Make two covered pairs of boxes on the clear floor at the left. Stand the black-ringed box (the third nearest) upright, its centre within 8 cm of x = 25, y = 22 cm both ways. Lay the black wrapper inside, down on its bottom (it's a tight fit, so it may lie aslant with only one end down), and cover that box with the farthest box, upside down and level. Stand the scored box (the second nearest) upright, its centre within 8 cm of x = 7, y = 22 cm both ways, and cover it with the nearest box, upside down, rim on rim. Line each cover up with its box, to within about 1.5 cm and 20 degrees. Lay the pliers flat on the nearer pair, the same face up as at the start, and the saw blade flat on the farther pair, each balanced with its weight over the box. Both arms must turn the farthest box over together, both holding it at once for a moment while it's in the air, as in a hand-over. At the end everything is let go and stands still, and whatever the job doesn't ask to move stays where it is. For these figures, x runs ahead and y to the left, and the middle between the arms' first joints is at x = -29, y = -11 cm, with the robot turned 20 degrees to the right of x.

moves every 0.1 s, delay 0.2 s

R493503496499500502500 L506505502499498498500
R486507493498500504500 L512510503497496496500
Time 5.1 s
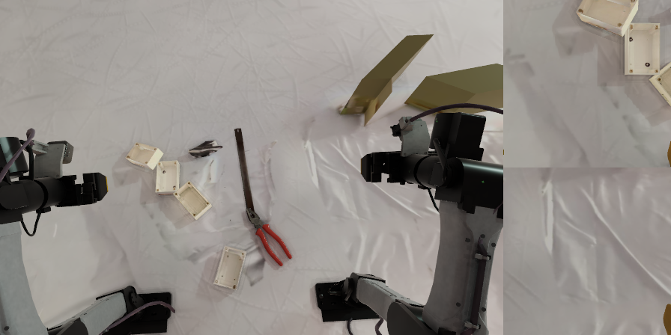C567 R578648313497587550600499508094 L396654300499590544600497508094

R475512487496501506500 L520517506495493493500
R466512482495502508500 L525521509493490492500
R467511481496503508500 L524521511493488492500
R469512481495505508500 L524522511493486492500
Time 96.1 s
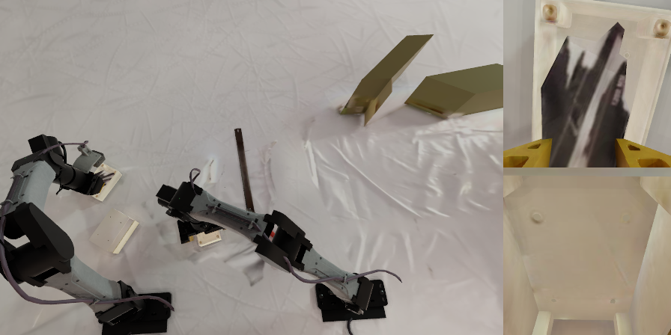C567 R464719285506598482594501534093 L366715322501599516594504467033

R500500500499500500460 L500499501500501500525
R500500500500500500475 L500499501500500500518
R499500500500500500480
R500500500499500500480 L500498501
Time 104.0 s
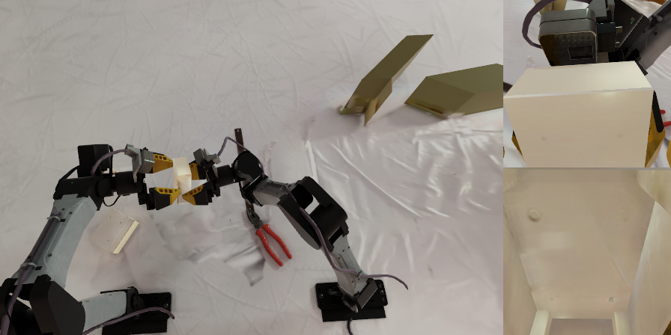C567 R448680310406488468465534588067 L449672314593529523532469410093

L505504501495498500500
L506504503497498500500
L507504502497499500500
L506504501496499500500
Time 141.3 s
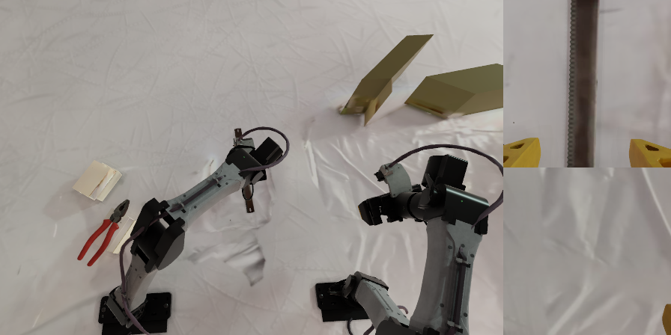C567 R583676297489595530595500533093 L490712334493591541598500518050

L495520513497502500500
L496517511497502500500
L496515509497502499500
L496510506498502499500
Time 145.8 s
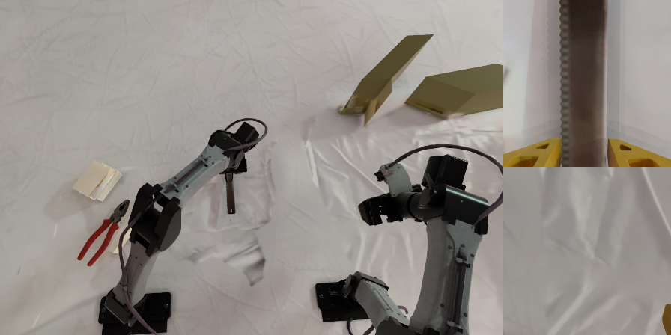C567 R583676297489595530595500533093 L476720340490596525599508508025

L472460502505511493490
L472460502505510494490
L471459504507510494490
L470460505508510494490
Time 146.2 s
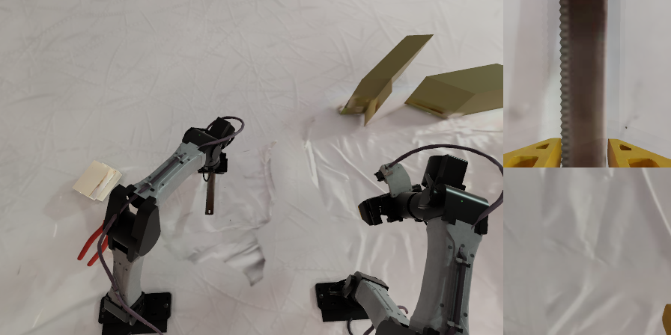C567 R583676297489595530595500533093 L460715337493598519600507501025

L472461504507510494490
L470461504507510494490
L469462504508511494490
L471463504508510494490
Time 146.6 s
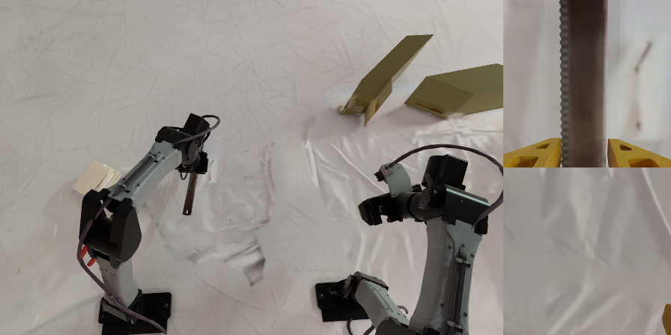C567 R583676297489595530595500533093 L447712336497599516600504495025

L470463505509511494490
L470464504510511494490
L471464503510511495490
L470464505510511495490
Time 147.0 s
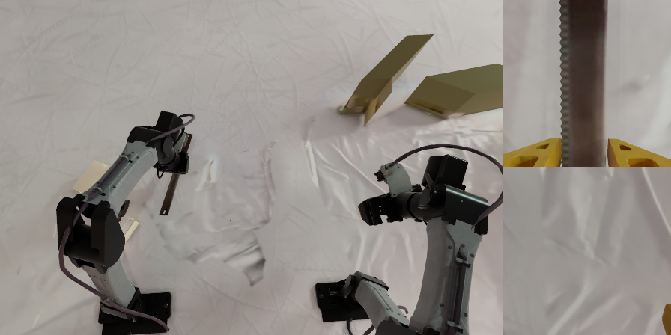C567 R583676297489595530595500533093 L434709334501599515599501489025

L469464505511511495490
L469466503510511495490
L469466501510511496490
L468466501511512496490
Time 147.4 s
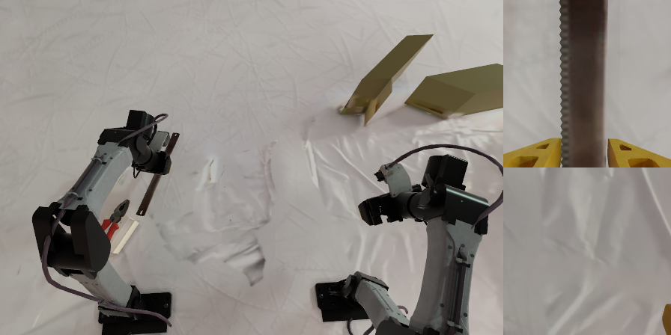C567 R583676297489595530595500533093 L421706333506599516599497483025

L470466500511511497490
L469466500511511497490
L468466501512512497490
L469466502512512497490
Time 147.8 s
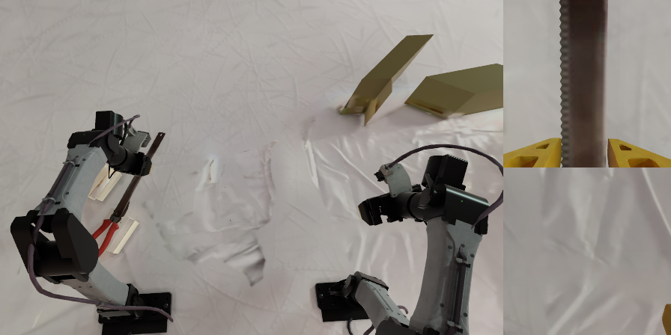C567 R583676297489595530595500533093 L407703332510598517597494478025

L468464504514512498490
L467461506515512499490
L468459509516511500490
L466458511517511500490
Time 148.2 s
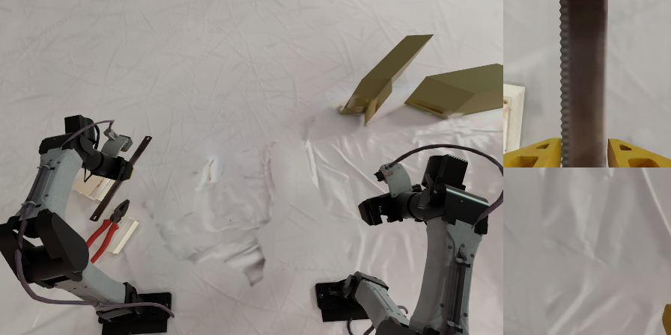C567 R583676297489595530595500533093 L395703328515597517595490472025

L465460511517511501490
L466463511516511501490
L466476511516511501490
L468488511515511501490
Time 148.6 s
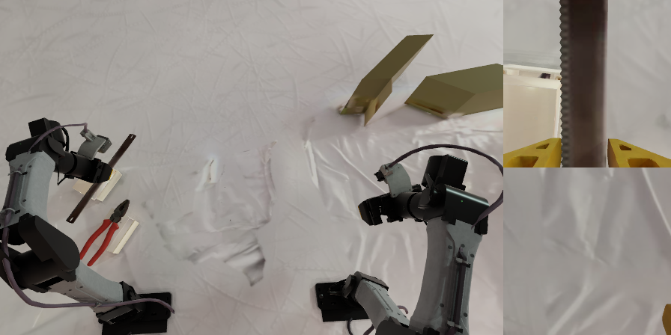C567 R583676297489595530595500533093 L382698326518596522594491466025

L473493511513510501490
L483497513512508502490
L492499514511506502490
L499501512509505501490
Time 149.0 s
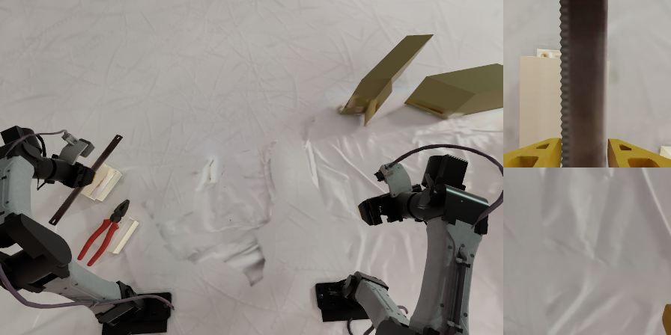C567 R583676297489595530595500533093 L371699325520594527591492460025

L501499508506504500490
L500497509506503501490
L500496510507502501490
L500497510507502501490
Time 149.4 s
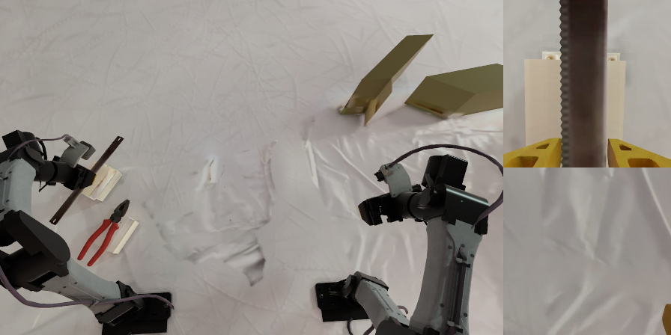C567 R583676297489595530595500533093 L369703326520594529590494457025

L501495509506501500490
L500495509506501500490
L500495510506501500490
L500496510506501500490
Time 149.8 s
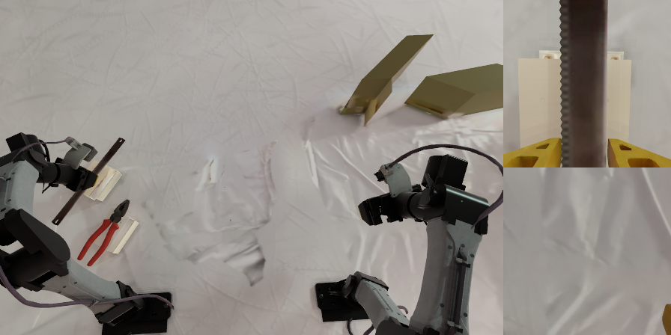C567 R583676297489595530595500533093 L369706326520593529590495456025

L500493510506501501490
L500492509506501501490
L500492508505501501490
L500492507505501501490
